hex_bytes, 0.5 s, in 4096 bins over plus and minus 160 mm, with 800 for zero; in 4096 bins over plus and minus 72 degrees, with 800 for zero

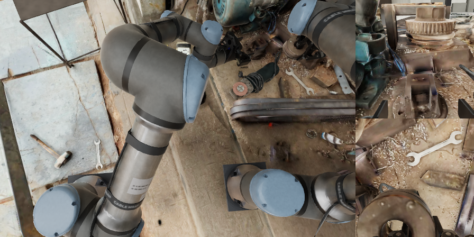R 488 661 427, 0 100 -1, 24 -1 -97, 33. L 344 780 536, 84 28 46, 48 0 -88, 88. Camera 909, 4 97 25, 100 -4 0

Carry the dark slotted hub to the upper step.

800800800800800800FF07367FBADB7F58EF7FB32D
